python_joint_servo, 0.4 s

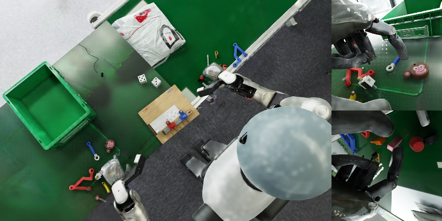R joints -11 -18 20 -87 68 30 16, 382 -274 17, 1 -5 -100, 100 -1 1, 17, tips 90 104 104, 39 135 132, 15 103 70, -4 109 76, -20 105 68. L joints 3 33 2 -110 -47 -32 3, 355 358 148, 17 -17 -97, -98 1 -17, 56, tips 98 -97 97, 41 -161 135, 15 -101 70, -3 -112 70, -17 -107 70. Camera 246 168 1236, 14 -12 -98, -68 -73 -1
right.servo_j([-0.193, -0.312, 0.346, -1.518, 1.189, 0.520, 0.275])
right.gripper.move(0.017)
right.move_thumb(0.090, 0.104, 0.104)
right.move_index(0.039, 0.135, 0.132)
right.move_middle(0.015, 0.103, 0.070)
right.move_ring(-0.004, 0.109, 0.076)
right.move_little(-0.020, 0.105, 0.068)
left.servo_j([0.050, 0.578, 0.026, -1.921, -0.824, -0.557, 0.057])
left.gripper.move(0.056)
left.move_thumb(0.098, -0.097, 0.097)
left.move_index(0.041, -0.161, 0.135)
left.move_middle(0.015, -0.101, 0.070)
left.move_ring(-0.003, -0.112, 0.070)
left.move_little(-0.017, -0.107, 0.070)

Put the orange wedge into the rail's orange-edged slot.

right.servo_j([-0.232, -0.364, 0.311, -1.403, 1.191, 0.471, 0.242])
right.gripper.move(0.041)
right.move_thumb(0.092, 0.099, 0.104)
right.move_index(0.039, 0.143, 0.134)
left.gripper.move(0.060)
